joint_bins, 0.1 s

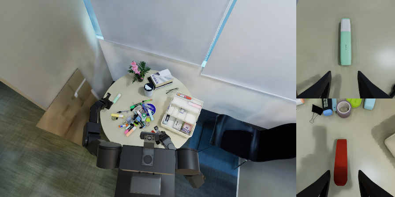R joints 10 21 38 -117 -10 -5 64, 243 -63 64, 40 33 -86, 60 -80 -3, 43. L joints 23 -33 -6 58 27 -39 -40, 518 378 58, 57 -29 -77, -45 -89 0, 39. Camera -102 0 1388, 46 3 -89, 8 -100 1

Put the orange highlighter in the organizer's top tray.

129 130 128 123 128 127 133 116 128 128 128 128 128 128 128 102
